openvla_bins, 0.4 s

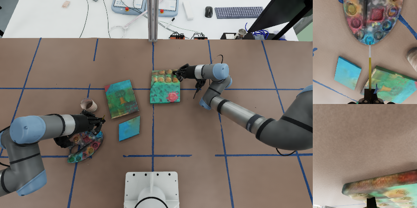R 117 -198 922, -66 -14 74, -50 81 -30, 0. L -262 82 694, 33 3 94, -64 -72 25, 4. Camera 829, 2 -34 -94

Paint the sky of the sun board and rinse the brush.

128 128 128 128 128 128 1 128 130 132 128 128 128 0
